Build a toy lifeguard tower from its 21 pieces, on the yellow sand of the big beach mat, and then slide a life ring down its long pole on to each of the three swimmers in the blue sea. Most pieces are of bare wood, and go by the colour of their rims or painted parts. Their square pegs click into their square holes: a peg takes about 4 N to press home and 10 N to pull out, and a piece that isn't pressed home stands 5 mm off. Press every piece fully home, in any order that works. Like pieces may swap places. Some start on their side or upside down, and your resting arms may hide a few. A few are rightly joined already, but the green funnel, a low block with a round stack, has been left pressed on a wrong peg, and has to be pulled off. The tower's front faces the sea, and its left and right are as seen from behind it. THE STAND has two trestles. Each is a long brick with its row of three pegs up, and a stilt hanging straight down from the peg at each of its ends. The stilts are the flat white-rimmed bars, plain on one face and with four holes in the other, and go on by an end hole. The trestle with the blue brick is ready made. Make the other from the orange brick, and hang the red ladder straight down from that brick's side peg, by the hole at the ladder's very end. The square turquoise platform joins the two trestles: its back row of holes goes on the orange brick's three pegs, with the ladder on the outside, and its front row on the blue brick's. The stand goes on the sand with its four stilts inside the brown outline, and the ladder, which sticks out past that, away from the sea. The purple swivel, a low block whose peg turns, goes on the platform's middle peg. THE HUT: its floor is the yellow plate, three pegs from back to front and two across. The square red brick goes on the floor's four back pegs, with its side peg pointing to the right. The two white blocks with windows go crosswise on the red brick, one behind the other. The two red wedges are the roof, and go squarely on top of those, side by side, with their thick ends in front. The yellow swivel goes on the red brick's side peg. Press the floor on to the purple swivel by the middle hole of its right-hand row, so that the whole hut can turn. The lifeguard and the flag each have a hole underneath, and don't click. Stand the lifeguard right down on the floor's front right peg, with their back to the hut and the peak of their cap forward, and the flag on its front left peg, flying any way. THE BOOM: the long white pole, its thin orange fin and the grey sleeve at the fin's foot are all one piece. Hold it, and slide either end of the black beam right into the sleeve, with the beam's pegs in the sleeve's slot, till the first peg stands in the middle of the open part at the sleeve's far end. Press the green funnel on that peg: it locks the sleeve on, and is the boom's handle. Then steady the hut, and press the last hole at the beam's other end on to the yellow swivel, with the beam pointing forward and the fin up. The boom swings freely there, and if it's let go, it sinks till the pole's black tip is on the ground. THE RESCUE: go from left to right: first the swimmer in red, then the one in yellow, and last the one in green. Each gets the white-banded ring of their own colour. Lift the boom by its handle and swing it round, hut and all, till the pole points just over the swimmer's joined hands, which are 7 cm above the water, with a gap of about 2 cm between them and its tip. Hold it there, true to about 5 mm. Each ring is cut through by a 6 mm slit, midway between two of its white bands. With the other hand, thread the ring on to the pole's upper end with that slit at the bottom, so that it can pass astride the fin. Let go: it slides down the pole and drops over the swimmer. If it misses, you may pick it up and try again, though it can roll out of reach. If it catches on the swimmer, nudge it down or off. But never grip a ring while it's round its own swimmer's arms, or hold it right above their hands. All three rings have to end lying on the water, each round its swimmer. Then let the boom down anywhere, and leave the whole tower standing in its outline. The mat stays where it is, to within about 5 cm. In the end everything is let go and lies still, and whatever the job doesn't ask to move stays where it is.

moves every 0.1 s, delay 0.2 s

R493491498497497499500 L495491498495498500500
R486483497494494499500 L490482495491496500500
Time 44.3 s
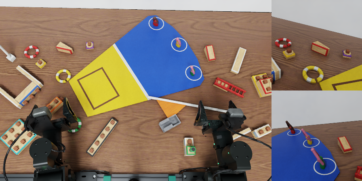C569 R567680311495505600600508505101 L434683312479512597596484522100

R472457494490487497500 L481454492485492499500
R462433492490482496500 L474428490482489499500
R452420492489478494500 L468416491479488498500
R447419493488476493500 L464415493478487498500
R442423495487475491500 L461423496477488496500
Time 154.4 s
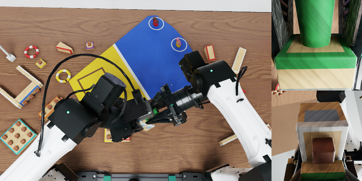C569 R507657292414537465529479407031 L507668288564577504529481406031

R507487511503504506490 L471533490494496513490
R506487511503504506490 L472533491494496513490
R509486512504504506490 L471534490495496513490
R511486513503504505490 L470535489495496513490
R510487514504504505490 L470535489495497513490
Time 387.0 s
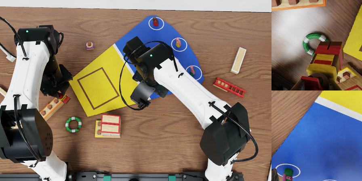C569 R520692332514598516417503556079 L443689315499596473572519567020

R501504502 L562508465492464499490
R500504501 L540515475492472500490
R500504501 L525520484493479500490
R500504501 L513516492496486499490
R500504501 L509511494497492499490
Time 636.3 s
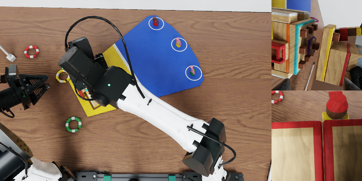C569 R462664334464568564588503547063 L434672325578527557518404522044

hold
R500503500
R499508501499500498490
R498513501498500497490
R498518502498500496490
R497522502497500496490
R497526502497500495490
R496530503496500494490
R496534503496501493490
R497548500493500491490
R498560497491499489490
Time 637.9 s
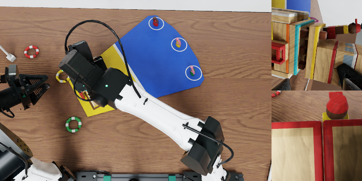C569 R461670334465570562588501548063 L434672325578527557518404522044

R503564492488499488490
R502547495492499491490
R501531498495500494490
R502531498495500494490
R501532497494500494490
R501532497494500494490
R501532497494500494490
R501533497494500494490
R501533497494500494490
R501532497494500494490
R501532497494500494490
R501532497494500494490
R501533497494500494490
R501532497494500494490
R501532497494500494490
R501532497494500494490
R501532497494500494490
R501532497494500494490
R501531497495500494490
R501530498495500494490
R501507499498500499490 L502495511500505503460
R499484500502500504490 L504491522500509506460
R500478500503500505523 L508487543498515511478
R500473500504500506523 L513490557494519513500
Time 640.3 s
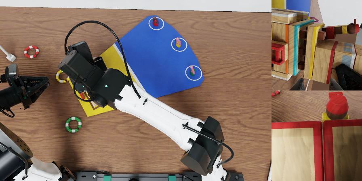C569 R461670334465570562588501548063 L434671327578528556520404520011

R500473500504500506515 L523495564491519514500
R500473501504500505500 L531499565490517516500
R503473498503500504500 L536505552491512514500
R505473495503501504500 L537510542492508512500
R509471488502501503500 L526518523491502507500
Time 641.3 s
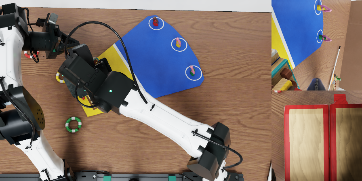C569 R463665328463571560586502550084 L457668356582550527549413512000

R505490501502503501500 L499506500497500502500
R506489502502503501500 L499506500
R505488502503503502500 L498506500
R504487503503502502500 L499506500
R504487503503502502500 L499506501
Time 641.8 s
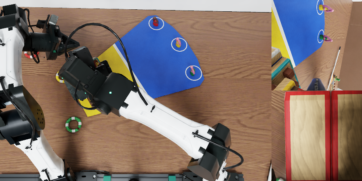C569 R464666327465573559586501550084 L457668356582550527548414514000

R504487503503502502500 L499506501
R504487503503502502500 L499506501
R504487503503502502500 L499506501
R504487503503502502500 L499506501
R504487503503502502500 L498506501
R503489502503502502500 L499506501
R502492502502502502500 L499506501
R500497502 L499505501
R499500501 L499506501
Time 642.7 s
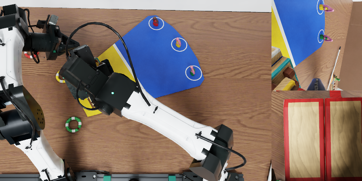C569 R465663327465571561587501549084 L457669356582551527549414514000

L499506501
L499506501
L499506501
L499506501
L499506501
L499506501
L499505501
L499504501
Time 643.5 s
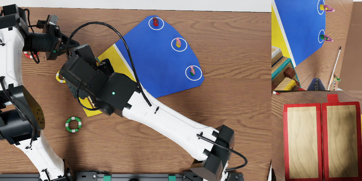C569 R465662327465570562588502548084 L456669356582551527549414514000

L499503502
L500503502
L500502503
L502498498502500500500
L504493493504500500500
L506494489503500500500
L508490486504500500500
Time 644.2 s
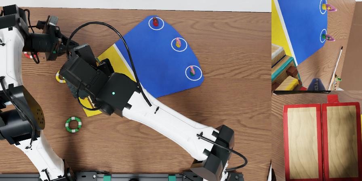C569 R465662327464570562588502548084 L456670356581552526550415516000

L508488488504500500500
L508489489503501500500
L508492490
L507493490
L506493491
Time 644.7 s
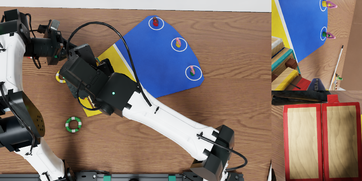C569 R465662327464570562588502548084 L458670352581552526550415515000

L505491494503500500500
L503494498
L502497501501500499500
L496497507
L490497513501499499500
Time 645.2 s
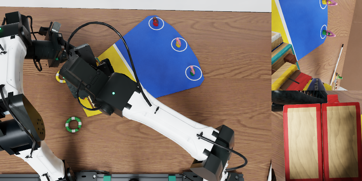C569 R465662327464570562588502548084 L459670350581552526550415515000

L483494516
L479494514
L473490508
L469487505504500500500
L478491504505501501500
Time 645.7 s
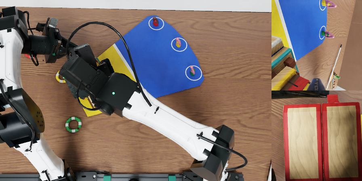C569 R465662327464570562588502548084 L456668353581552525549415517000

L486498505506502501500
L494502504504502500500
L496503504
L496501504
L496500503
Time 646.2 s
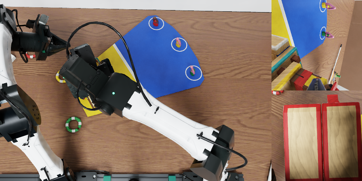C569 R465662327464570562588502548084 L450665354581552525550415516000

L496500503
L496500503
L496500503
L496500504
L496500503
L497500502
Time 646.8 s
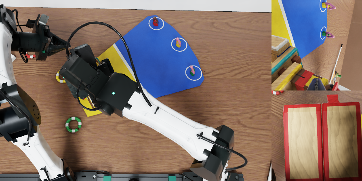C569 R465662327464570562588502548084 L450666354581552525550415514000

L497499502
L498500502
L498499502
L498500502
L498500502
L498500502
L498500502
L498500502
L498499502
L498499502
L498499502
L498499501
L498499501
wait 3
R503490499500497502500
R506481497500495504500
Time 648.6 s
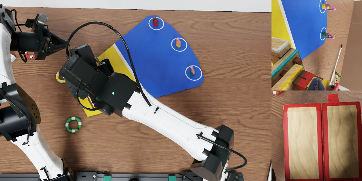C569 R465662327465570562588502548084 L449666354582552526550414514000

R509457485501488509500
R513434473502481514500
R521415468504478517500
R527410467506477518500
R536436489507483510500
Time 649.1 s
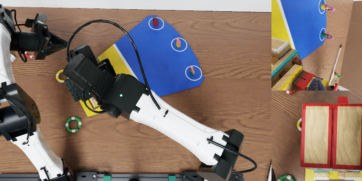C569 R465654322454568557582507557084 L449666354582551526549414514000

R542463509506489503500
R552492535505498494475
R559508548504503489475
R564519553502505485487
R566524554501506484500
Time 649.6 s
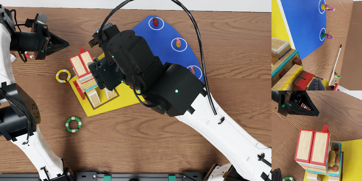C569 R481634326443558558575509565067 L449666354582551526549414514000

R569524549500506484500
R572524545499506485500
R577521537498506486500
R580517532498506487500
R583516525497506487500
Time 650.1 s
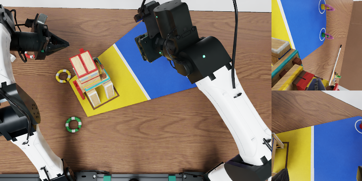C569 R512642348465567566585493552061 L449666354582551526549414514000

R584516521496506487500
R585517513495505488500
R586518509494505489500
R586517501493505490500
R585516496493505490500
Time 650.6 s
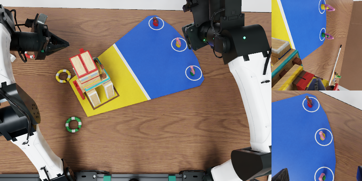C569 R549648358488574566591481538061 L449666354582551526549414514000

R584516488492504491500
R584517483491504492500
R553512486494501495500
R522508492496497498500
R500505495498495501500
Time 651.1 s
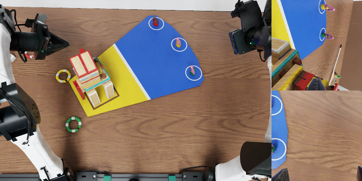C569 R587653355507580559593472526061 L449666354582551526549414514000

R498503496498496502500
R498503496498497502500
R497502496499497502500
R498501496499497502500
R498501496499497502500
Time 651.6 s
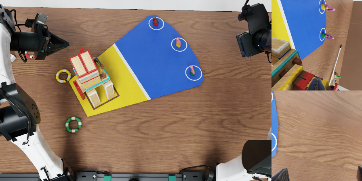C569 R590655354508581558592471527061 L449666354582551526549414514000

R497501496499497502500
R497501496499498502500
R497501496499498502500
R498501496499498502500
R499501496
R499501496
R498501496499498502500
R498501496499498502500
R498500497
R498500496
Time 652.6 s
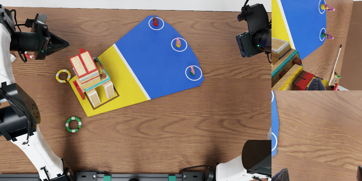C569 R590655354508581558591471528061 L449666354582551526549414514000

R498500497
R499500497
R499500497
R499500497
R499500497
R499500497
R499500497
R529504488498503499500
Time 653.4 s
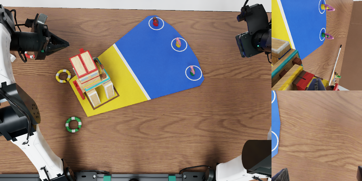C569 R589655354507582557591472529061 L449666354582551526549414514000

R558508478495507497500
R579511466493510495500
R579509462493509495500
R572510456492507495500
R568511452492506496500
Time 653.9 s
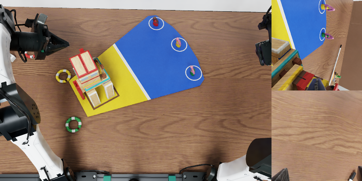C569 R608658345513585551594472521061 L449666354582551526549414514000

R564513446491505497500
R560512442491505498500
R555512437492505499500
R550513434492505500500
R543514429492505502500
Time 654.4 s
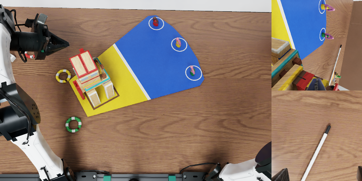C569 R637662321523590537595472510061 L449666354582551526549414514000

R539513427492504502500
R532513425493504503500
R527514423494504504500
R520517422494503505500
R516519423494502505500
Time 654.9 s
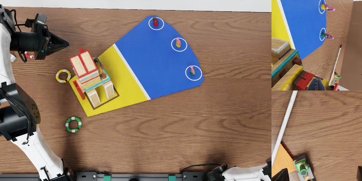C569 R655667287524594525597476498061 L449666354582551526549414514000

R516532431492497506500
R518543438490491507500
R518559446488484510500
R519568449486479511500
R512570452486478512500
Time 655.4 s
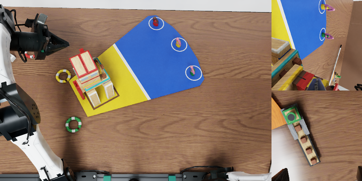C569 R661678256515598515599485496061 L449666354582551526549414514000

R506568455487478512500
R502550467490482507500
R501534479493485502500
R499517490495490500500
R497510494496494500500
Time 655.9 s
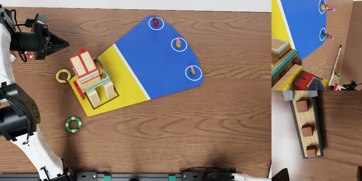C569 R665705240498600505598500519061 L449666354582551526549414514000

R498506495497497501500
R499503495
R500501496
R500501496
R501501496
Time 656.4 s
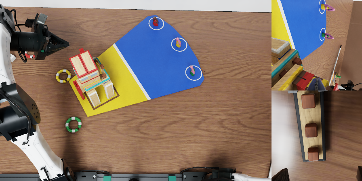C569 R665708239498600504597501525061 L449666354582551526549414514000

R501501496
R501501496
R501501496
R501501496
R501501496
R501501496
R501501496
R501501497
R501501498
hold
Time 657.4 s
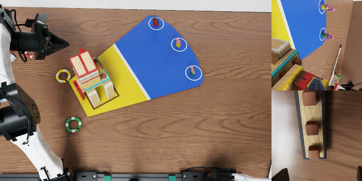C569 R665708238498600502597502526061 L449666354582551526549414514000

hold
R500504499
R499508498
R497517498500499500500
R492525497
R491528498
R492528498499499502500
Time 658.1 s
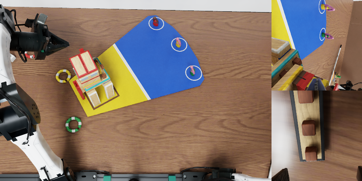C569 R665711237499600501597500526061 L449666354582551526549414514000

R493524499
R494520500
R495513500
R496509500
R497505500
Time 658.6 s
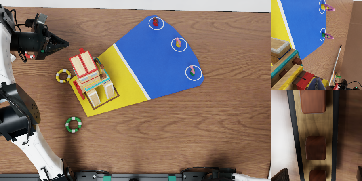C569 R664721237498600501596501527061 L449666354582551526549414514000

R497504500
R497503501
R497503501
R497503500
R497503501
R497503501
R497503501
R497503500
R497503500
R497503501
R497502500
R497502500
R498502500
R498501500
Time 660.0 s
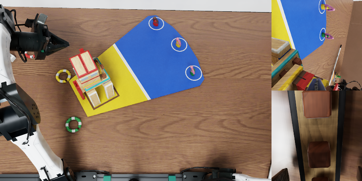C569 R663722237498600501596502527060 L449666354582551526549414514000

R498502500
R498501500
R498501500
R498501500
R498502501
R498501500
hold
R499501500500500500460
R499501500500500500460
R499501500500500500460
R499501500500500500470
R499500500500500500471
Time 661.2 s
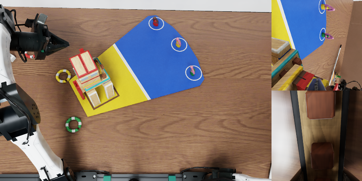C569 R663722237498600501596502527031 L449666354582551526549414514000

R499500500500500500471
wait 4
R503486500500500498490 L505492494500499507540
R507472500500500495490 L509483489501498513540
R508458500500500494490 L511472478501492526540
R510445500500501493490 L514459469501487537540
R514435503500500491490 L518456461499481545540
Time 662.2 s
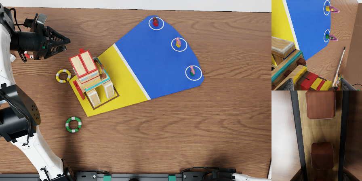C569 R662721237496600501596504527031 L448665354577557528555418515043

R515432506500499491490 L516464458498476548523
R512434505501499492490 L514485458495472548508
R510435505501500492490 L510499460493469549500
R504438510502501492490 L506507466496469547500
R499439515503502493490 L503509471500470545500
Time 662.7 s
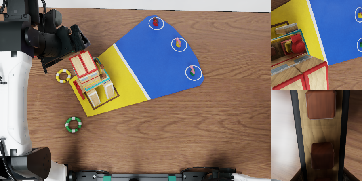C569 R662703236495600500596505527031 L462649338533586540588457520090

R480450531505506497490 L493509484505475536500
R465460546507510501490 L486508496509479526500
R449467559509514504490 L479505504509484516500
R440474565511518507490 L479499506508488510500
R437476567512520509490 L485496502506493506500
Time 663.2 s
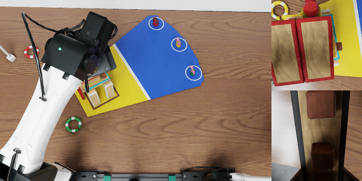C569 R654688244492600501597507524031 L468656330485590540592498539090

R435477568513522510490 L489496500504495505500
R434476569514523512490 L492497499503497504500
R433476569515523513490 L493497498503497504500
R434476570515523515490 L493497498503497503500
R433476570516522516490 L494497498503497503500
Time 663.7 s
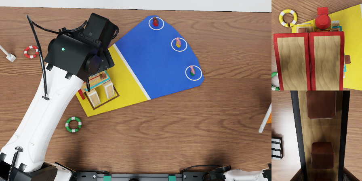C569 R629682269480597513598519508031 L466656331479588542590500544090

R430475569516522519490 L494498498502498503500
R427474568516521521490 L494498498502498503500
R426473567516521523490 L494498498502498503500
R424474565516520526490 L494498498502498503500
R421473560514519530490 L494498498502498503500
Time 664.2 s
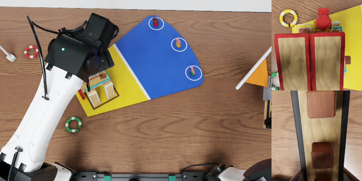C569 R604677295469590531594535495031 L466656331479588542589500545090

R417472556512517533490 L494497498502498503500
R415473550510515535490 L495498498502498503500
R414475544507513537490 L496498498502499502500
R413477535503512538490 L497498498
R413479530500510539490 L498498498
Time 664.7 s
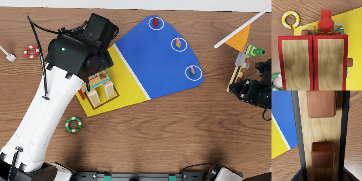C569 R577673323456570556582556493031 L465656331477588542589501546090

R414488526495509539490 L498497498
R416498524490508537490 L498497498
R418504519488508536490 L498496498
R421507519488509533490 L498496498
R423506515489509531490 L499496499
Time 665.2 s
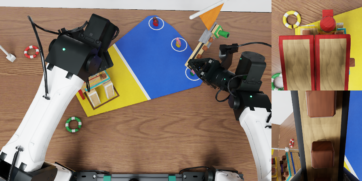C569 R543669341437539567554584502031 L464656331476588542589502546090

R424505515491509529490 L499497499
R423504514493509528490 L499497499
R422504514494510527490 L499497499
R433510506493510524490 L499497498
R444510501493510522490 L499497498
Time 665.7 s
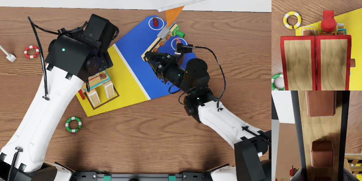C569 R507672348428513568519598501031 L464656331476587542589502546090

R469497505497510517490 L499497499
R486488509499509512490 L499496499
R495480511502507508490 L499497499
R496476510504504507490 L499496499
R494477507504502506490 L499497499
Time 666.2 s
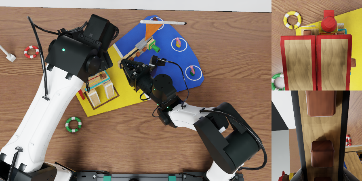C569 R490682347432507573501600492031 L464656331476587542589502546090

R493478506504500505490 L499496499
R492478505504500504490 L499496499
R492478505505500504490 L499496499
R492478505505500504490 L499496499
R492479505505500504490 L499496499
